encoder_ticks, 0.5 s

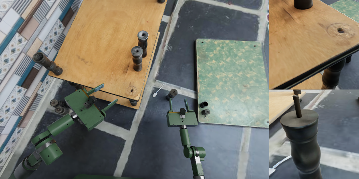R joints 103 -79 -100 -66 33 0 -15, 700 -319 159, 97 9 -21, 7 -99 -9, 86. L joints -107 -86 135 -114 -8 54 -8, 660 43 416, 67 -66 -34, -71 -71 -1, 86. Torso joints 155. Base. Camera 507 -103 1009, 29 5 -96, 5 -100 -4
3219,1150,905,1292,2423,2048,1883,86,826,1064,3582,749,1955,2659,1961,86,155,0,0,2048

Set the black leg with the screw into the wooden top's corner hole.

3255,1151,822,1466,2294,1834,2009,86,826,1064,3582,749,1955,2659,1961,86,155,0,0,2048
